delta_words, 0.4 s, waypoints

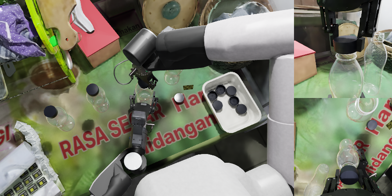R -8 888 318, 0 100 1, 75 0 -66, 40. L -10 1018 313, 12 21 97, 99 0 -12, 62. Camera 1104, 0 96 28, 100 0 0

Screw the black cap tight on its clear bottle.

R left 1 down 3 near 1 tipnear 1 cw 11 close 5 L close 41
